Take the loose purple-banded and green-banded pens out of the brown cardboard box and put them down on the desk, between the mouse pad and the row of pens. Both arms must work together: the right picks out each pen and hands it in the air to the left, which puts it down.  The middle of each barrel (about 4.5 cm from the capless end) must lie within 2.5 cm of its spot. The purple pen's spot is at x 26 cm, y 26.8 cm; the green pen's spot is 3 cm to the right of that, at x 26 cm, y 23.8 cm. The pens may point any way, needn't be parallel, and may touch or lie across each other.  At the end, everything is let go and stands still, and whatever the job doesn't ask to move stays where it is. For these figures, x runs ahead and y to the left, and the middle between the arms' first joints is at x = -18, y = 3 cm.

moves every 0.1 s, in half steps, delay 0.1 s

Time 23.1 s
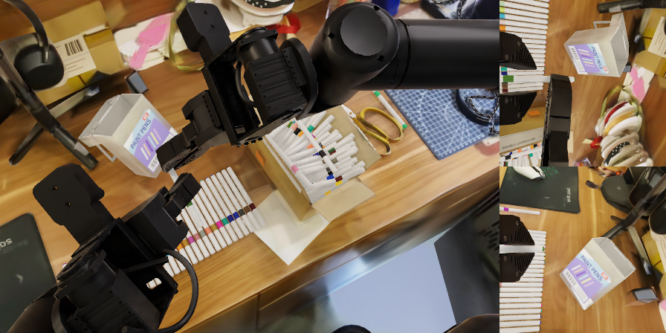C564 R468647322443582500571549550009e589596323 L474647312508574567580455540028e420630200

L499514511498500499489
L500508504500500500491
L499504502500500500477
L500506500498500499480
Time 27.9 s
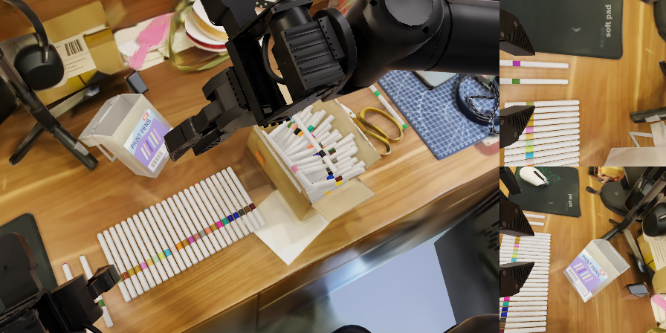C564 R475637322443582500571550550034e595593323 L435672281478591536586500551064e410610178

hold
hold
hold
hold
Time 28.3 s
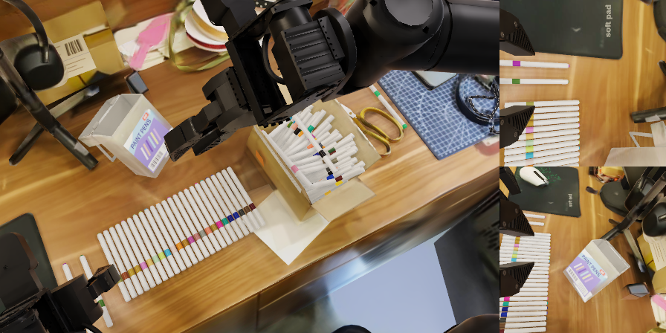C564 R475637322443582500571550550034e595593323 L435672281478591536586500551064e410610178

done
